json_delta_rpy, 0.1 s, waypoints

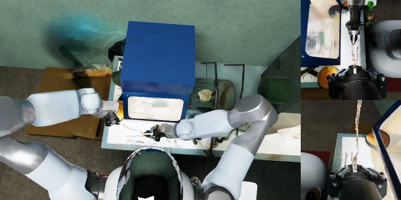R 318 40 87, 6 69 -72, 100 -1 6, 13. L 320 169 268, 1 -28 -96, -100 2 -2, 10. Camera 17 8 1299, 39 1 -92, 7 -100 2

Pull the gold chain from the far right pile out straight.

{"right": {"position": {"x": 1.9, "y": -42.4, "z": -4.3}, "rotation": {"roll": -11.8, "pitch": -1.5, "yaw": -0.4}, "grip": 0.01}, "left": {"position": {"x": -0.7, "y": 0.0, "z": -61.2}, "rotation": {"roll": -6.7, "pitch": 1.1, "yaw": 0.4}, "grip": 0.04}}
